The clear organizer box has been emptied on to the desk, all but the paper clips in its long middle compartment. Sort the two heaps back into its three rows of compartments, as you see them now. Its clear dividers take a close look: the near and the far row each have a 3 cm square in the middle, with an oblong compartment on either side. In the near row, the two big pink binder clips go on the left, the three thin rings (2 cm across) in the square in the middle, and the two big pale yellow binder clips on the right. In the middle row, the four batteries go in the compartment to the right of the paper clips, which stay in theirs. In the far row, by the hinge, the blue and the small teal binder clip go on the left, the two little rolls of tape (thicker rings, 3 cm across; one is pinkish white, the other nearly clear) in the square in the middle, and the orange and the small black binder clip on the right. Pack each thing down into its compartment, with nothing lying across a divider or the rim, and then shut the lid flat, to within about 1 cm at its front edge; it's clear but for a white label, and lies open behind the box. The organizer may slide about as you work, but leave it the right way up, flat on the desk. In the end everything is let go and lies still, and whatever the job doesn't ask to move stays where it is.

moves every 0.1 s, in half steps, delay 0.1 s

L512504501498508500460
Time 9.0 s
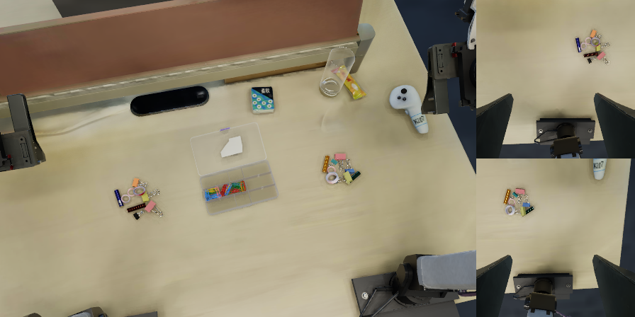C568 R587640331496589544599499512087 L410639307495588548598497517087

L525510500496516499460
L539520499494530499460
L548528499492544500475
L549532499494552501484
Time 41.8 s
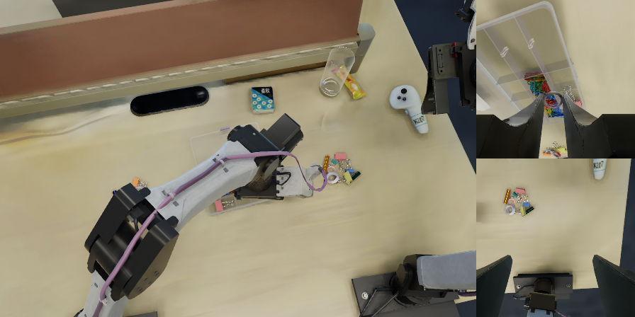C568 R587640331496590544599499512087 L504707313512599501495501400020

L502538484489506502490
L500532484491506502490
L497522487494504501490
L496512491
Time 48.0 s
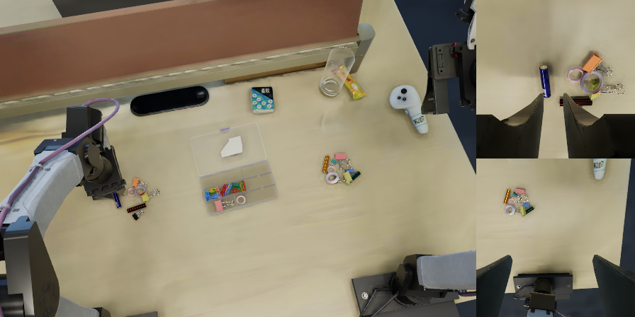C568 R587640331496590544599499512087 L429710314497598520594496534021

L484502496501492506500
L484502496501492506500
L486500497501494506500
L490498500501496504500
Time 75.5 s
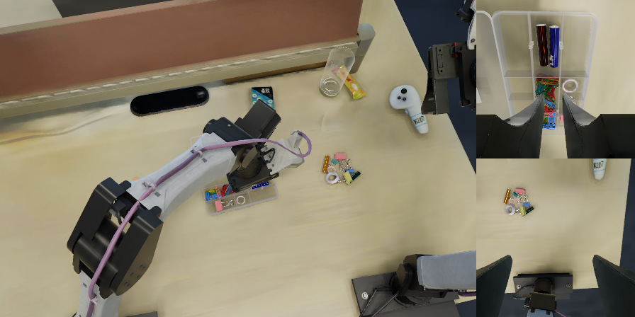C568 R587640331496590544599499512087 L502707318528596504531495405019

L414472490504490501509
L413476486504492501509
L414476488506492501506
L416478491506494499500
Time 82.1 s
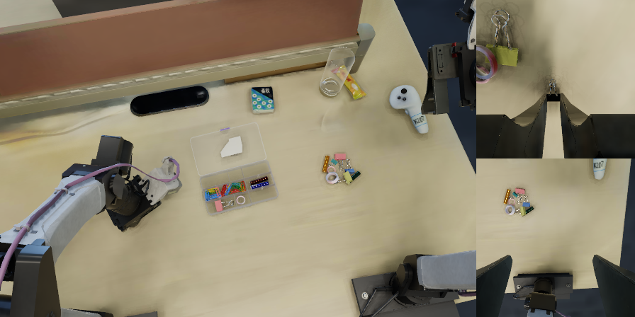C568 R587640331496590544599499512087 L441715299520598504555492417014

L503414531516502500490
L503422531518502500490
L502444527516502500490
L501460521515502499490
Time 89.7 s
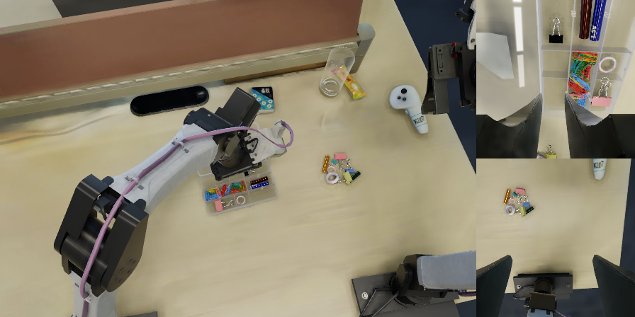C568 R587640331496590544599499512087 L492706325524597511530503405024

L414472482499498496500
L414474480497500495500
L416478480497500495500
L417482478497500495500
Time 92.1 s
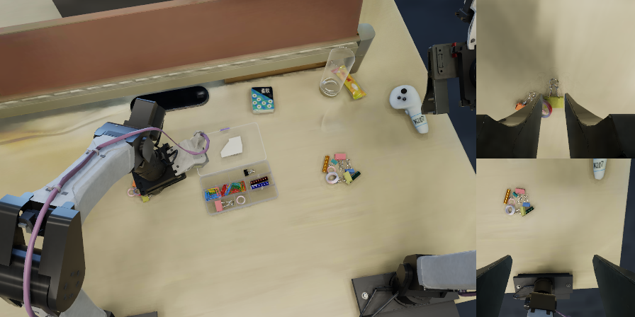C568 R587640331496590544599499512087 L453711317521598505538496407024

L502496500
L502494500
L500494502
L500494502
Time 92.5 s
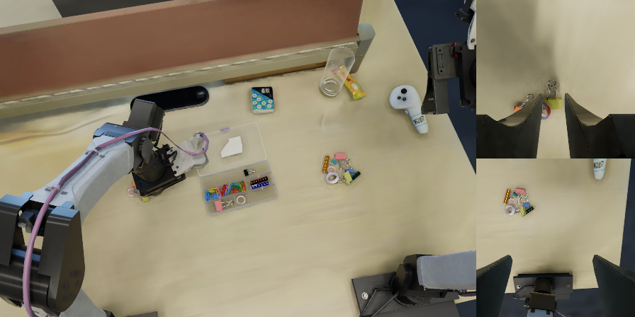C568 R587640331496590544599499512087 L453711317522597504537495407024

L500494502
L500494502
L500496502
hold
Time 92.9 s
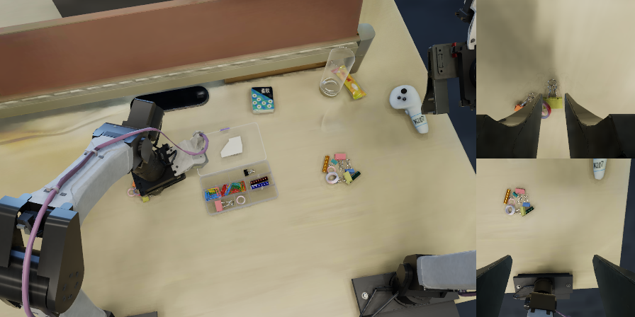C568 R587640331496590544599499512087 L453710317522597505537496407024

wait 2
L500508500
L500516498
L501526496
L501534496
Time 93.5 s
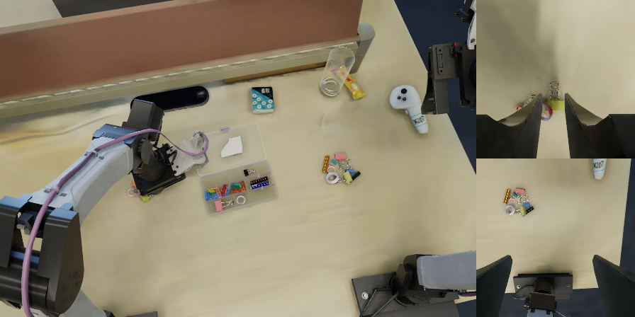C568 R587640331496590544599499512087 L454711318523597506537497407024

L501534496
L502538492493500503500
L500534492493500503500
L500530492491500504500
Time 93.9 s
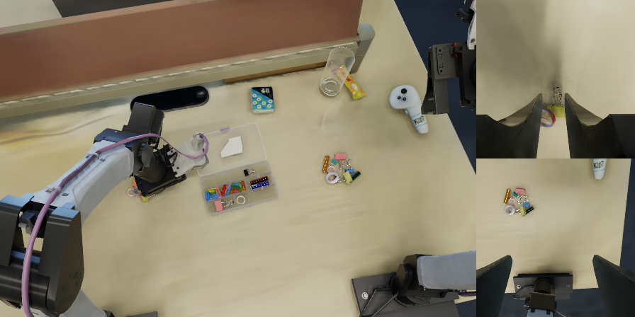C568 R587640331496590544599499512087 L454713319523597509537500407024

L500526490491500504500
L500524492491500504500
L500522492491500502500
L500522492491500502500
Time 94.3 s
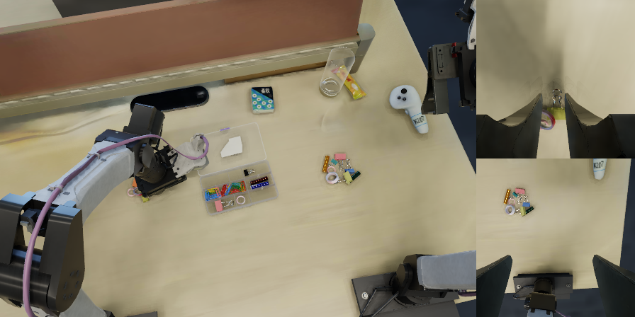C568 R587640331496590544599499512087 L454714319523597508537499407024

L501518494493500503500
L502508499
L500502500500498502482
L500500502500498502482
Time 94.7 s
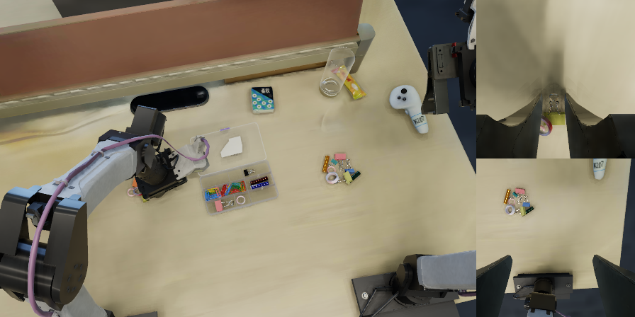C568 R587640331496590544599499512087 L454717318523597506537497407019

L500502502500498502492
L500500502
hold
hold
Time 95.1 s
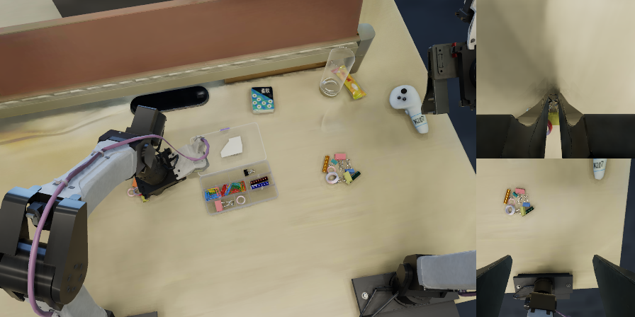C568 R587640331496590544599499512087 L453717318522597506537497407010

L506500499
L513498497
L520496492
L527492492
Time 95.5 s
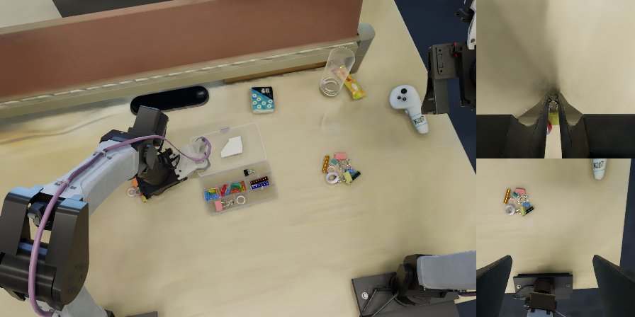C568 R587640331496590544599499512087 L454717317521598506538497407010

L520490494
L509486496
L502482500
L503476503
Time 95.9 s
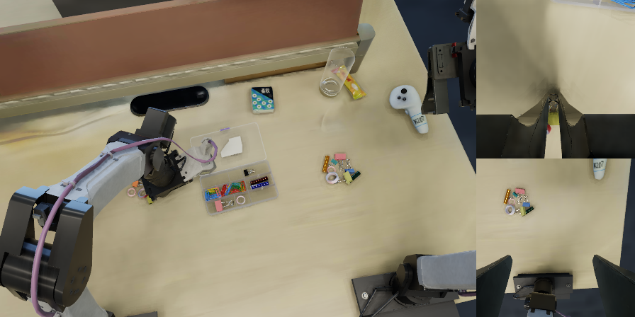C568 R587640331496590544599499512087 L457717316521598505538496407010

L503464507
L505450512507500497490
L506432518509500496490
L508416520512500495491
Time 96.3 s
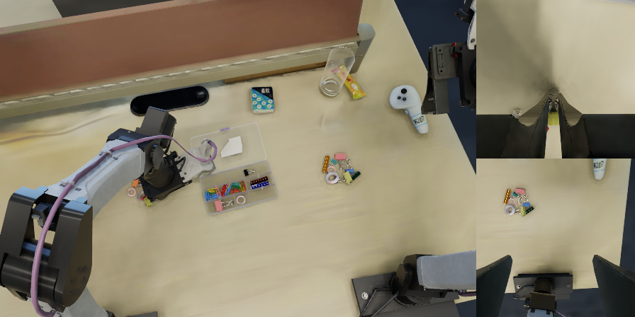C568 R587640331496590544599499512087 L456715314520598500538493408010

L507416522515502495491
L507420522516502493491
L506440518514500495491
L505456515514500495491
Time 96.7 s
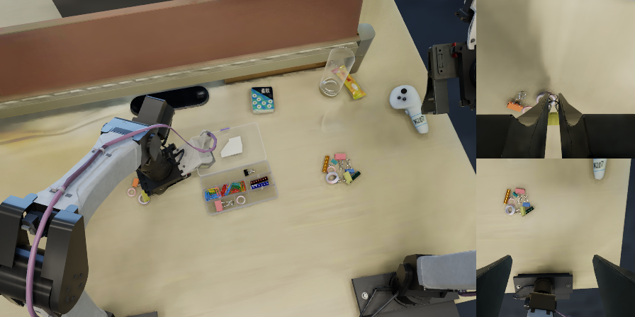C568 R587640331496590544599499512087 L456707315520598501538493408010

L505464514514502495491
L504466511512502495491
L504466509512502495491
L504466511512500495491
L504470509509500496491
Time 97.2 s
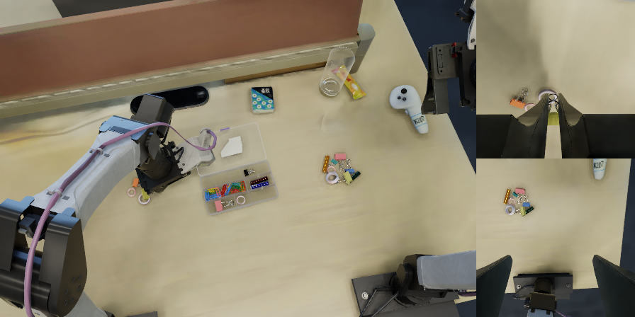C568 R587640331496590544599499512087 L457705316520598503538495408010

L503482507505500497491
L503494503
hold
hold
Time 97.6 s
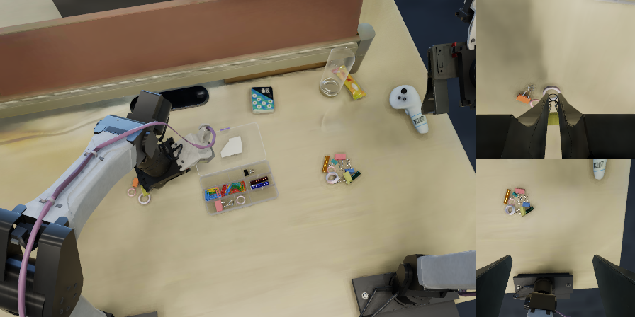C568 R587640331496590544599499512087 L457702317521598506538497408010

L515498499
L527498500500502498491
L556496499500504498491
L577498496499506498491
L561502496
L559512495
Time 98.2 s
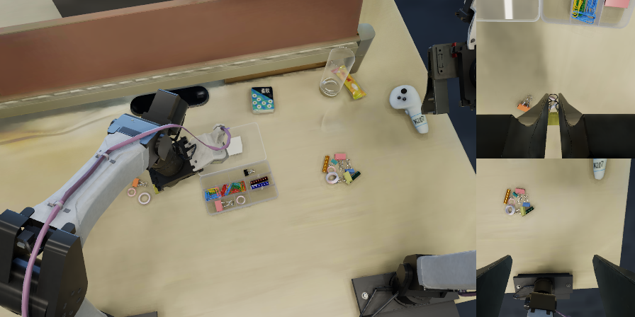C568 R587640331496590544599499512087 L466699317523597508534499406010

L565522495491498502491
L579524494491498502491
L582524493493498503491
L581524494493498504491
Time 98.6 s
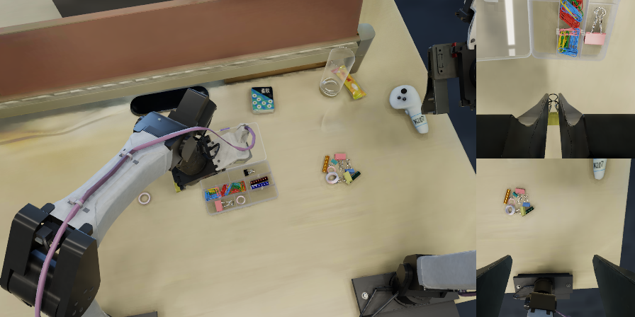C568 R587640331496590544599499512087 L478698317525596507531499405010

L579524496495498505491
L579528498494496507491
L577530497494496507491
L574532499496496507491
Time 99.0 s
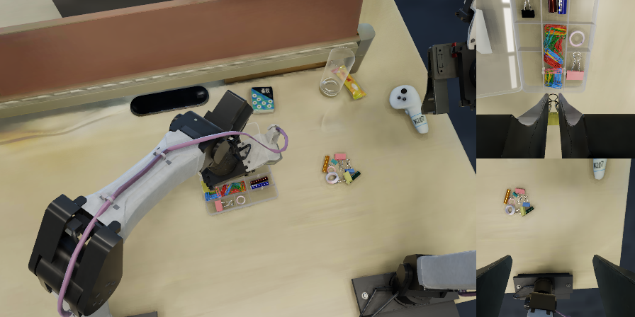C568 R587640331496590544599499512087 L493698317527596506529498404010

L574534499496496507491
L574536499496498509491
L576538499496498509491
L568544500498498510491
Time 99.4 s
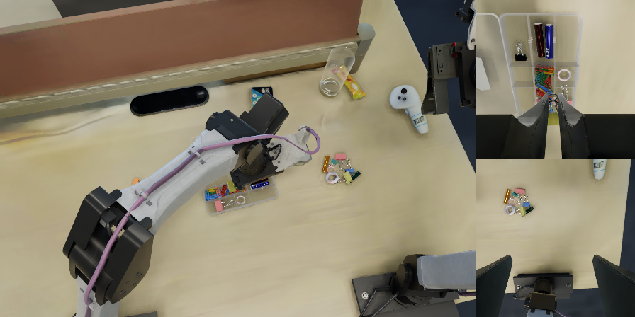C568 R587640331496590544599499512087 L505698317528596505527497404010

L558546499498496508491
L543546500498496510491
L533544500498496510491
L526542502498496510491
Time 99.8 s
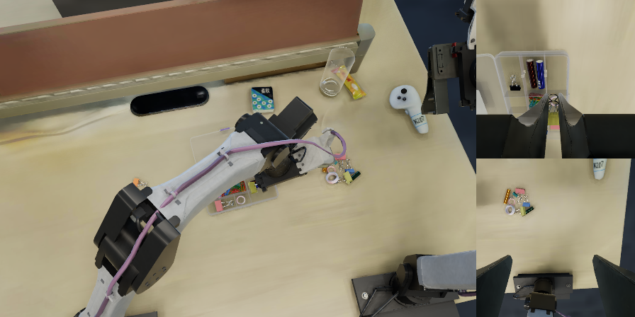C568 R587640331496590544599499512087 L518700317529596505526497403010

L516548500498498510491
L508552500498498510491
L504554501498498510491
L504554501498498508491
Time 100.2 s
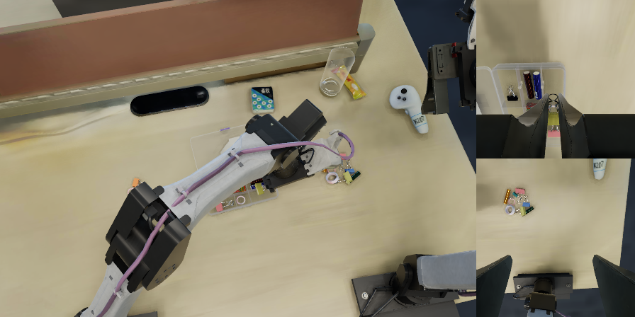C568 R587640331496590544599499512087 L521702316528596504526497403010

L506554501500498508491
L504554499498498508491
L501556496498498510491
L497552497497498512491
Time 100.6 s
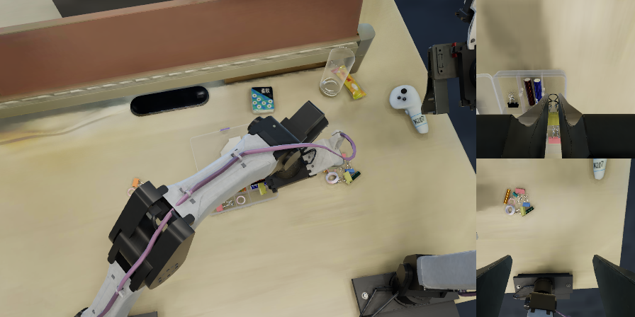C568 R587640331496590544599499512087 L523704317529595505526497403010

L495548497497498512491
L495546497498498510491
L495544497498498510491
L493544496498498510491
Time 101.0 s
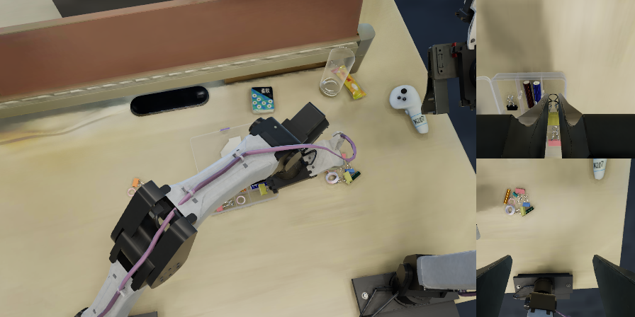C568 R587640331496590544599499512087 L523705317529596505526497403010

L493540496498498510491
L493528496498500508491
L493514496
L495506497
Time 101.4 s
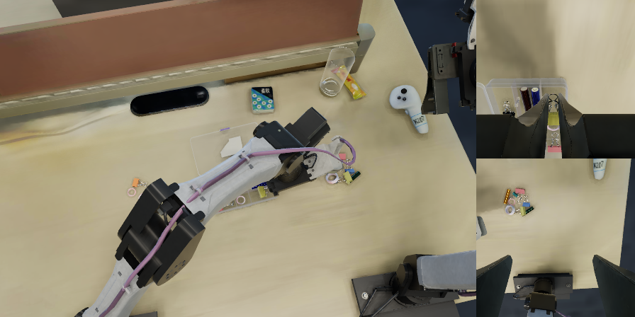C568 R587640331496590544599499512087 L523709317526597505526498404010

L497504497
L499502498
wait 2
L499502498498500500514
L499502498498500500510
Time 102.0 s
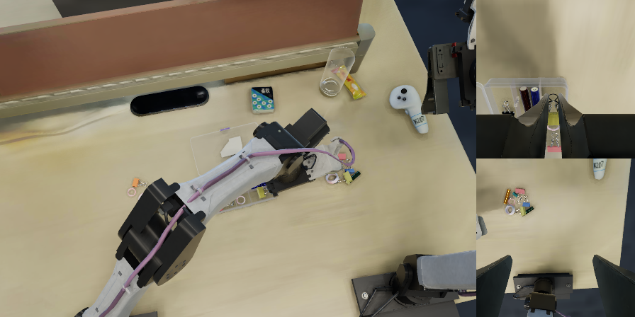C568 R587640331496590544599499512087 L522710317525597505527498404011

L500500498498500500507
hold
hold
hold
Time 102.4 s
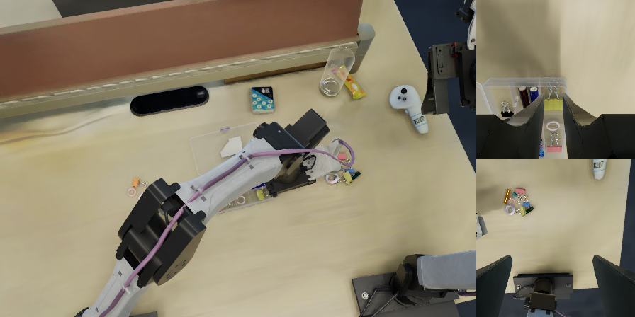C568 R587640331496590544599499512087 L522710317524597504527498404019

L502496500
L502492500
L502486500
L505480503
L501470506502494499500
L496462509502488499500
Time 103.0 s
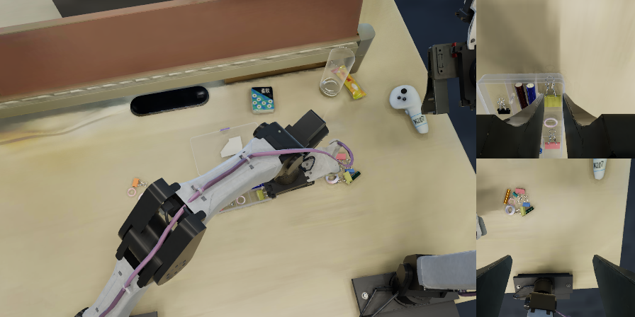C568 R587640331496590544599499512087 L521710315522597503527496404019

L470460514502478500500
L446454518504470501500
L424452519505468503500
L405448519505466503500
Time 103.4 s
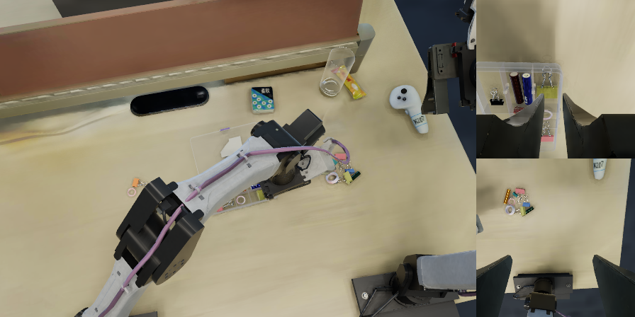C568 R587640331496590544599499512087 L516710314519598500534494406019

L407446519507470504500
L410452518508472502508
L408458515507472504508
L408462515507472504506
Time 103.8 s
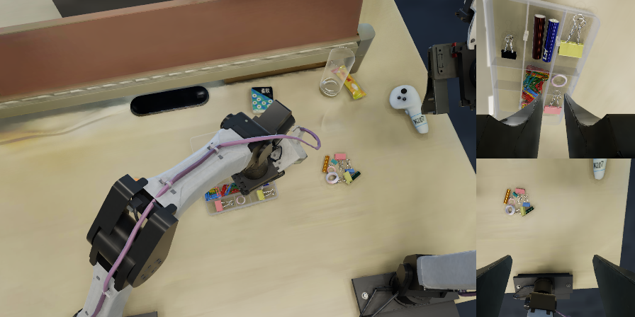C568 R587640331496590544599499512087 L502707315515599501548494413024

L408464517507472504500
L408466515507474504500
L408466515507474504500
L406468515507474504500
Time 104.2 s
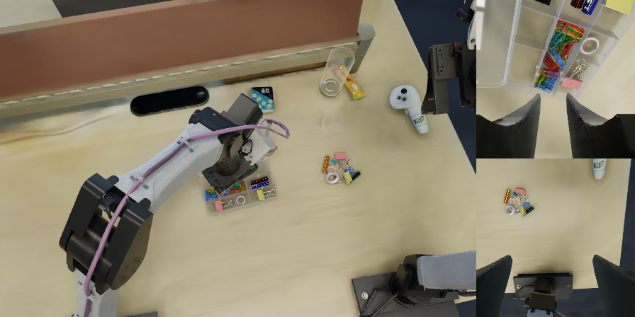C568 R587640331496590544599499512087 L487707316511599500560494420028

L407470513507474504500
L407472511507476504500
L407474511505476505500
L405476511505476505500
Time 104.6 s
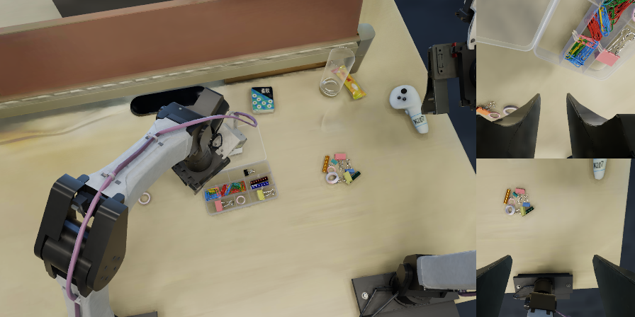C568 R587640331496590544599499512087 L473706317508600500570494429028

L403478510505476505500
L402480508504478507500
L402482506504478507500
L404482506504480507500
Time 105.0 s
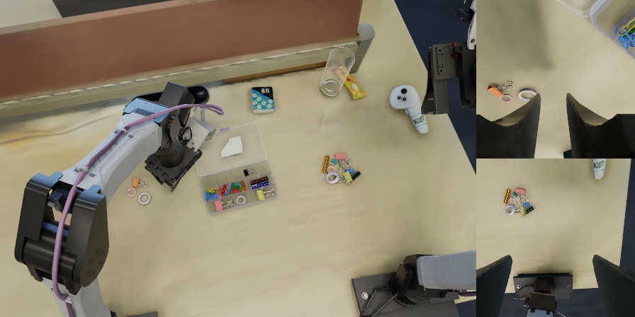C568 R587640331496590544599499512087 L458707318506600499580494440028

L408486505503482507500
L421486504503484507500
L432490500503488507500
L443492499503490507500
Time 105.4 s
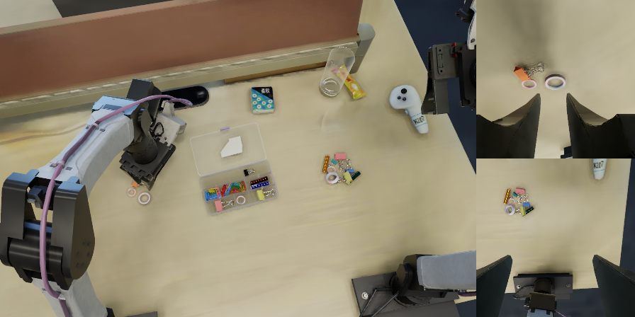C568 R587640331496590544599499512087 L446708319504600498587495451028

L451494499503492507500
L463498500503494505500
L472504497501496504500
L478508497501496504500
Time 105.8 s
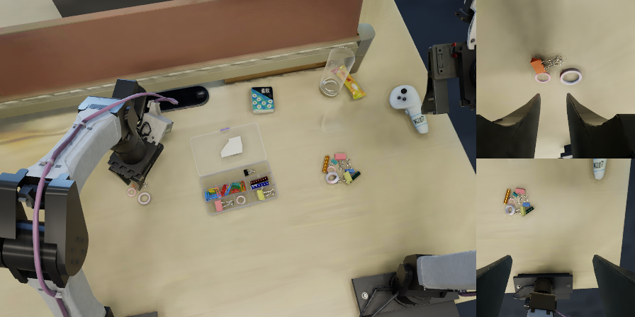C568 R587640331496590544599499512087 L440708319504600497589495455028

L480510499501496504500
L480514499501494504500
L480518499499494506500
L482516498499494506500
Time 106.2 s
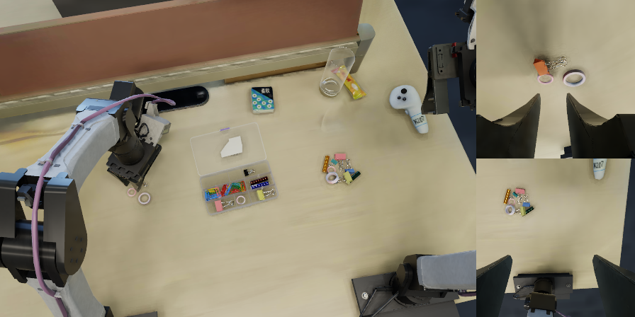C568 R587640331496590544599499512087 L439710319504600497590495456028

L482510498499496506500
L484504500501496504500
L485502501501496504500
L485502501501496504500
L485502501501496504500
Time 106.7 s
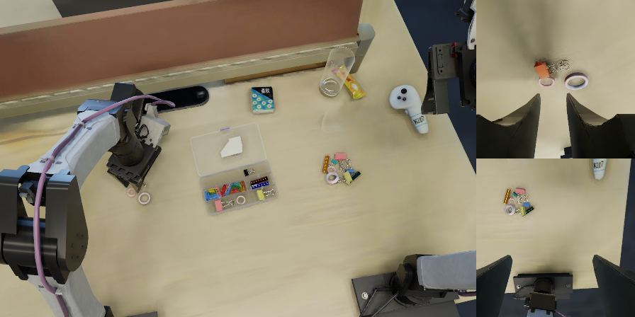C568 R587640331496590544599499512087 L439711319503600496590495457028

L488502499
L492502498
L496500499
hold
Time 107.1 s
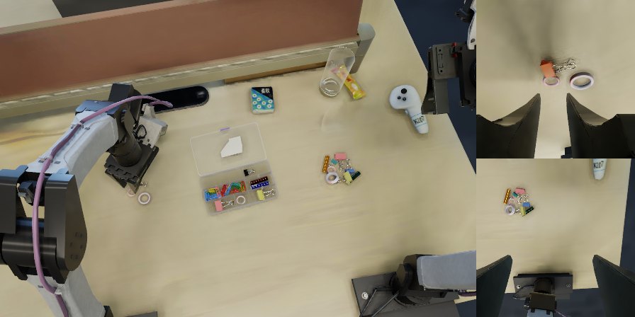C568 R587640331496590544599499512087 L437712319501600496591497458028

hold
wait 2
L500506498
L499514498
L499524496
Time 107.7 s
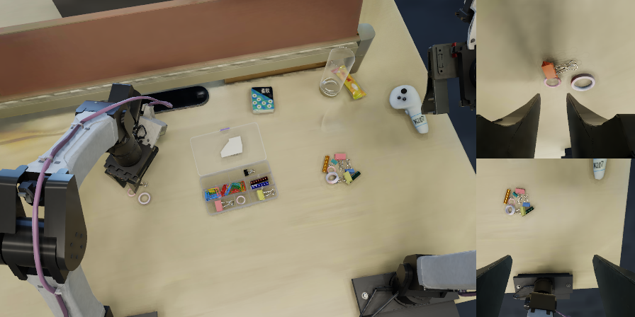C568 R587640331496590544599499512087 L437712319501600496591497458028

L499530498
L497530495
L497530493
L499518496
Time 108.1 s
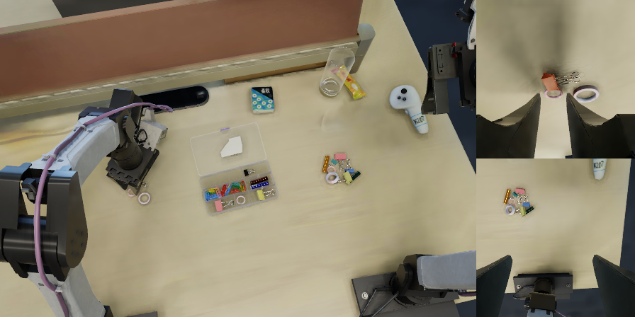C568 R587640331496590544599499512087 L436716319501600497591498459028

L500510500
L500506500
L500506500
L500506500
L500506500
L500504500
L500504500
L500506500500502500483
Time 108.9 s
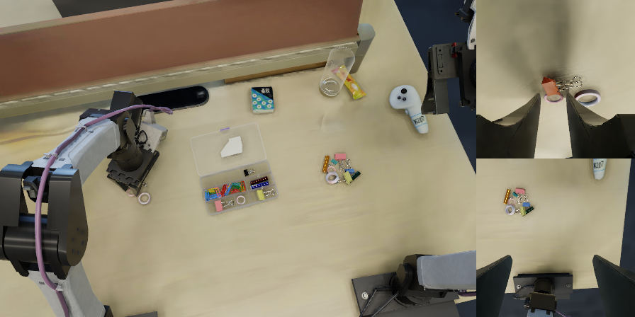C568 R587640331496590544599499512087 L436718319501600497591498459028

L500504500500502500483
L502506499498502500490
L502504499498500500492
L502504499498500500492
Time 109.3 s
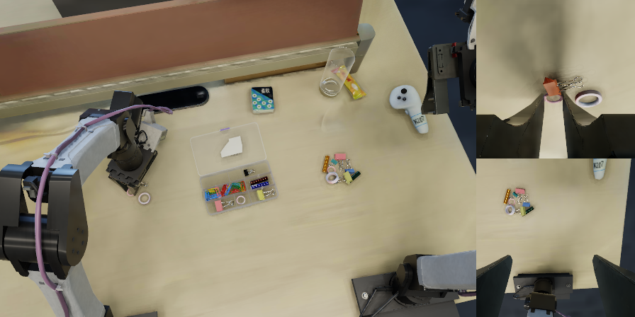C568 R587640331496590544599499512087 L436718319501600497591498459019

L502504499498500500492
L502502499
L502500499
L500496498
L500490498
L500482500
L501476502
L501458506
L503442515506500499490
L503426523511500498490
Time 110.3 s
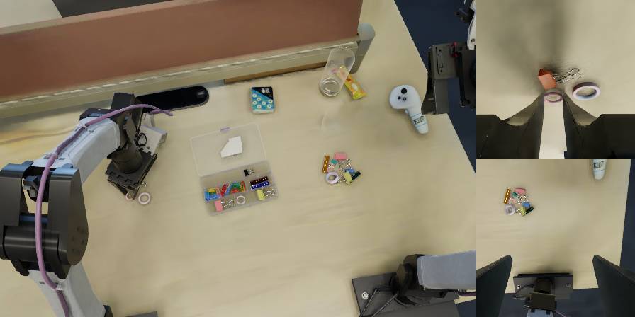C568 R587640331496590544599499512087 L436717316500600492591496459019

L504416528515500499490
L504416528517500498490
L503418530519500498490
L503430530519500498490
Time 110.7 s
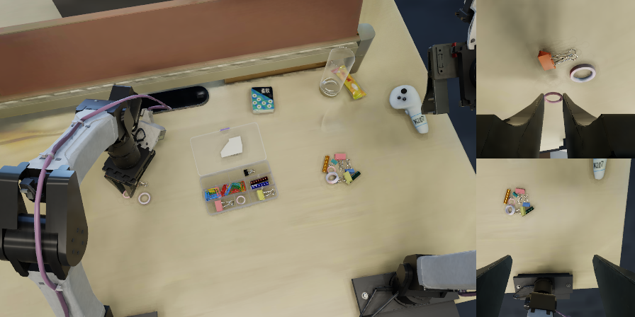C568 R587640331496590544599499512087 L436711316500599489591495459019

L502442525519500498490
L503450521517500498490
L501452521517500498490
L501452521517500498490
L502452519517500498490
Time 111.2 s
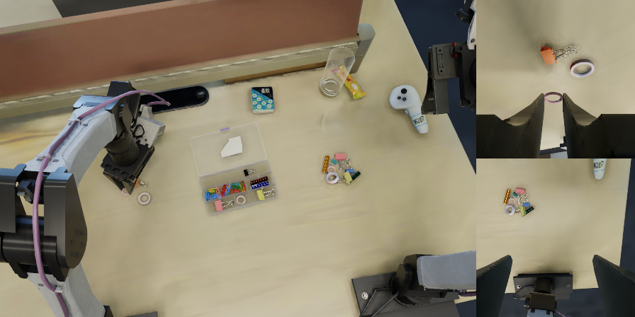C568 R587640331496590544599499512087 L436709317500600490591496459019

L502458519515500499490
L501472513509500498490
L501492504
hold
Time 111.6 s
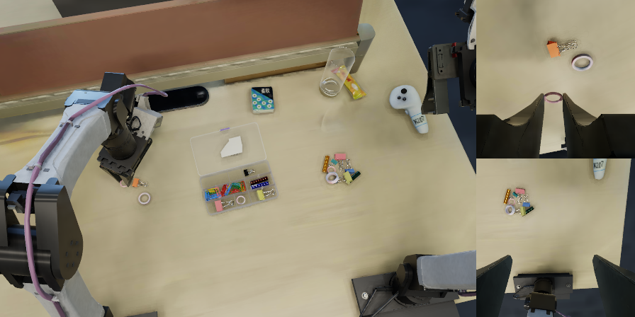C568 R587640331496590544599499512087 L436703319501600498591498459019

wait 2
L515500497500506500490
L528500496502510499490
L555498492502516499490
L581496488503522497490
L571498486503518497490
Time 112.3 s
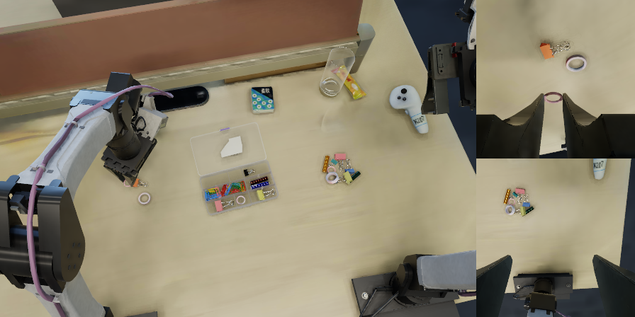C568 R587640331496590544599499512087 L440702319501600498589499454019

L571500486503516497490
L575502485503514497490
L588504484503514497490
L567504487503508497490
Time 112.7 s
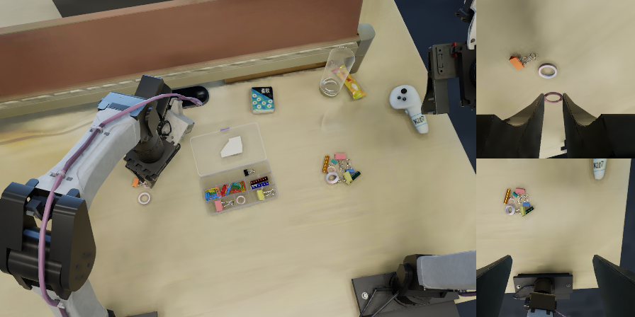C568 R587640331496590544599499512087 L452701318502600500583498445019

L566504491503508497490
L576504493503510497490
L592504495505512497490
L572506499505508497490
